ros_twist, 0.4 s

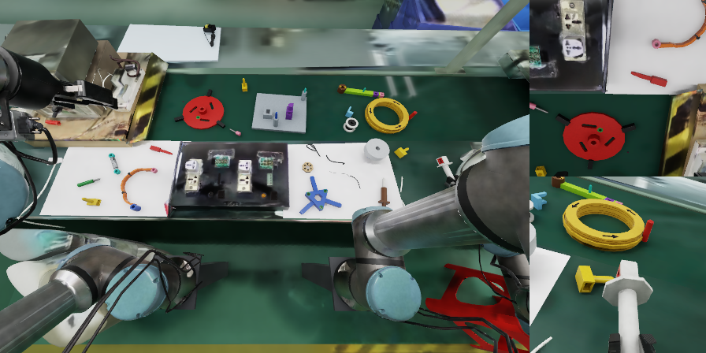R 325 -642 121, 79 3 -61, 19 -96 22, 16. L 379 368 416, 48 1 -88, -1 100 0, 87. Camera 76 1 753, 38 0 -93, 1 -100 0

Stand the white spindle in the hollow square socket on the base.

right_twist: {linear: {x: 0.000, y: 0.000, z: 0.000}, angular: {x: 0.00, y: 0.00, z: 0.00}}
right_gripper: {position: 0.000}
left_twist: {linear: {x: 0.000, y: 0.000, z: 0.000}, angular: {x: 0.00, y: 0.00, z: 0.00}}
left_gripper: {position: 0.087}
